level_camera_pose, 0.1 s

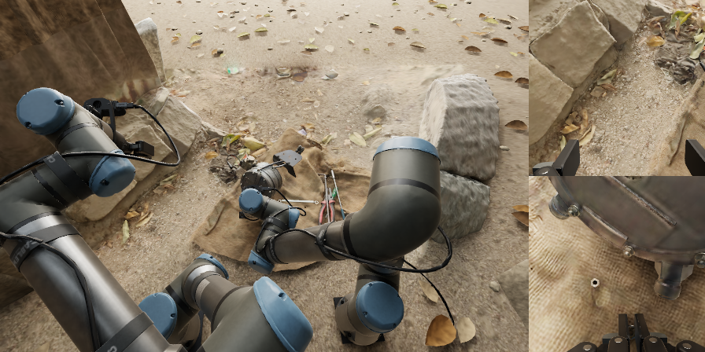R -31 936 512, 5 94 34, 100 -6 3, 9. L -368 518 475, -4 87 49, 100 1 7, 88. Camera 964, 0 79 62, 100 0 0
R492734378505594534600494503009 L408630369496587549600501507088

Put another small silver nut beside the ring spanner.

R492731378505594535600493503000
